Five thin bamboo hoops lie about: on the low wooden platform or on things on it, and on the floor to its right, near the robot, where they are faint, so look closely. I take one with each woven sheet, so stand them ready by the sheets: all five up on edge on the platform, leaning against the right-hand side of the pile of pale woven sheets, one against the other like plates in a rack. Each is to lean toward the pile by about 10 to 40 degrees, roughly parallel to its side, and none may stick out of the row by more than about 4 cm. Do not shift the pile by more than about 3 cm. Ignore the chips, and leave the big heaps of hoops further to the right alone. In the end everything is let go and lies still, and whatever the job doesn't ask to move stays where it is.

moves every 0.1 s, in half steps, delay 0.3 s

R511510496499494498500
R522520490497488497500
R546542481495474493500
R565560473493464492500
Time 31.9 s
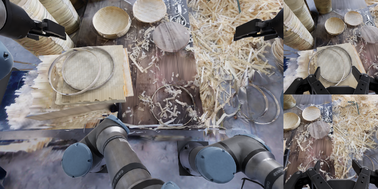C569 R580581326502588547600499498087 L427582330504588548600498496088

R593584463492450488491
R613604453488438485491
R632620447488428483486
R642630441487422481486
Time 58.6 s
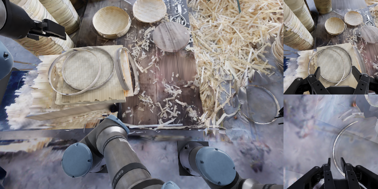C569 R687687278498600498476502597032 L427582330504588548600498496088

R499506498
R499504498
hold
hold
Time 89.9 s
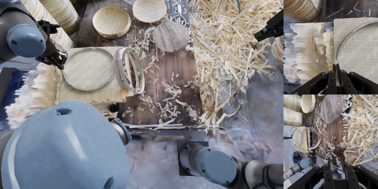C569 R609601345440580494579560507032 L400635335493600495599507510007

L500498500500500500525
L500498500500500500520
L498498501500500500511
hold
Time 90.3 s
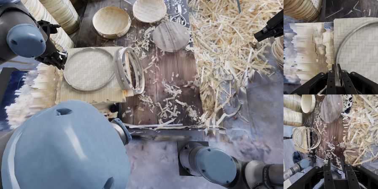C569 R609601345440580494579560507032 L401635335493600495599507510016

hold
hold
hold
hold
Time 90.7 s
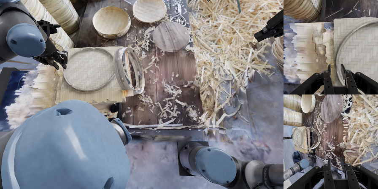C569 R609601345440580494580560507032 L400635335493600495599507510032

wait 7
L501508497
L501516496
L496522495
L492526494
L485520493
L479514495
L466506493
L456502495
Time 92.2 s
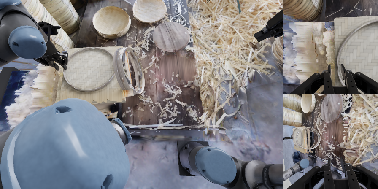C569 R609601345440580494580560507032 L400637335493600495599507510032

L445500494
L437496495
L432494494
L428494494
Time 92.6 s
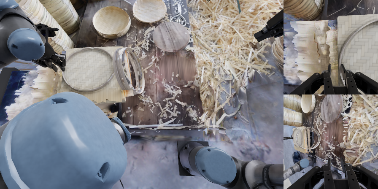C569 R609601345440580494580560507032 L396638334493600495599507510032

L434494494
L439494494
L456496497
L471496497
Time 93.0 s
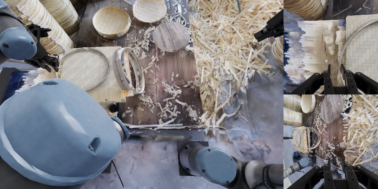C569 R609601345440580494580560507032 L388638333493600495599507510032

L485498499
L492498501
L496498501
hold
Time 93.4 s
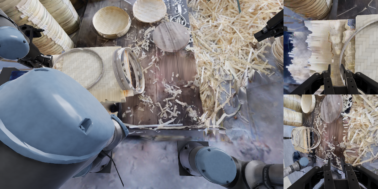C569 R609601345440580494580560507032 L383637332493600495599507510032

hold
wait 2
L502500499501500502468
L504500501500500500468
L506500500500500500468
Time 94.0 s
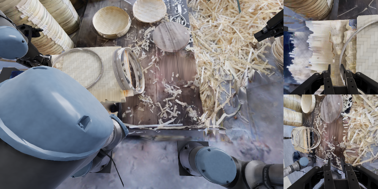C569 R609601345440580494580560507032 L382637332493600495599507510032

L508500499
L506500500500500500479
L506500498500500500493
L506492498
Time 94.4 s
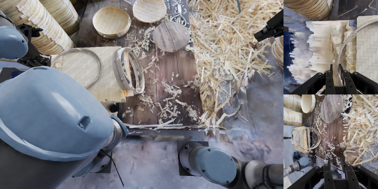C569 R609601345440580494580560507032 L382637333493600496599507510014

L504484499
L503462497
L500442500
L498416501
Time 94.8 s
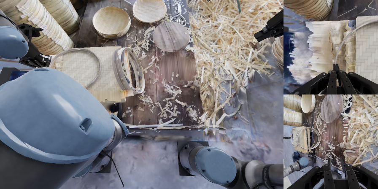C569 R609601345440580494580560507032 L382636333493600496599507510004

L498398501
L498404501
L500414500
L500440500
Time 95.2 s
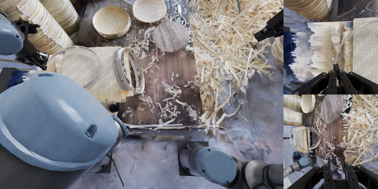C569 R609601345440580494580560507032 L383630332493600495599507510004

L500462500
L498478501
L498488501
L498494501
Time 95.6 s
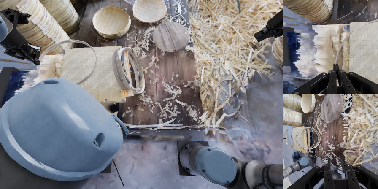C569 R609601345440580494580560507032 L383620332493600495599507510004

hold
hold
hold
hold
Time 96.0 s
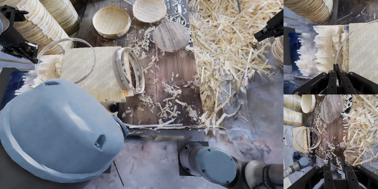C569 R609601345440580494580560507032 L383618332493600495599507510004

hold
hold
L500504500
hold
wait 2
